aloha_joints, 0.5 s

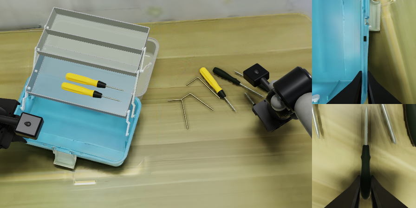R joints -36 30 -40 -68 19 65 -27, 494 -266 16, 9 3 -100, 50 -87 2, 13. L joints -36 52 -43 -73 -10 -19 -71, 451 291 71, -11 -32 -94, -96 29 1, 7. Camera 183 11 879, 38 -2 -92, -4 -100 0
[-0.630, 0.913, -0.746, -1.267, -0.181, -0.328, -1.239, 0.08, -0.624, 0.516, -0.691, -1.189, 0.333, 1.127, -0.476, 0.15]

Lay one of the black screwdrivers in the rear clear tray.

[-0.630, 0.913, -0.746, -1.267, -0.181, -0.328, -1.239, 0.00, -0.644, 0.568, -0.707, -1.325, 0.391, 1.208, -0.436, 0.00]
